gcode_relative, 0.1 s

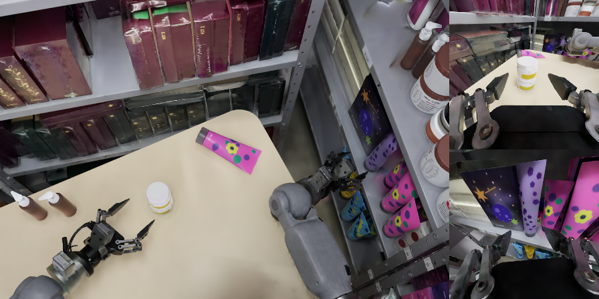R 530 -474 -29, 41 -80 -43, -89 -46 0, 72. L 436 135 99, 65 -71 -29, -74 -68 0, 84. Camera 109 -29 1181, 39 -5 -92, -14 -99 0

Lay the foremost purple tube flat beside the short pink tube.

T1 G91 G1 X0.2 Y-0.8 Z-0.5 A0.0 B0.0 C0.0 S71.5
T2 G91 G1 X0.0 Y0.0 Z0.0 A0.0 B0.0 C0.0 S84.3
